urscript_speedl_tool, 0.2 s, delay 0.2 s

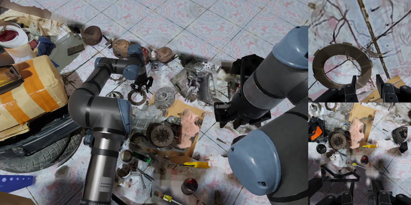R 201 582 242, -10 100 1, 99 10 -7, 35. L -60 1223 712, 12 96 -26, 90 0 43, 38. Camera 1254, 0 89 47, 100 0 0

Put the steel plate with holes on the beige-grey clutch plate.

speedl(in_tool([0.000, 0.000, 0.000, 0.00, 0.00, 0.00]), a=5) # right
rq_move(153) # right
speedl(in_tool([0.003, -0.003, -0.011, 0.00, 0.00, 0.00]), a=5) # left
rq_move(145) # left
